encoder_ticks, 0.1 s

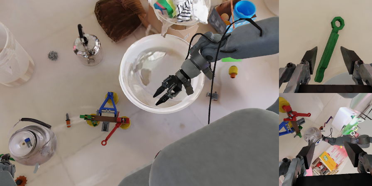R joints 58 33 -132 110 -83 5 48, 286 -94 414, -18 86 -47, -71 22 67, 59. L joints 38 -42 20 -23 -131 17 -12, 418 725 26, 37 27 -89, 92 -24 31, 46. Camera 110 68 1198, 28 -14 -95, -44 -90 0
2702,2427,544,3301,1105,2107,2600,59,2476,1575,2272,1789,561,2245,1908,46

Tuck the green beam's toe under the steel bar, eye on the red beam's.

2702,2427,544,3301,1105,2107,2600,60,2433,1535,2291,1886,587,2271,1935,35
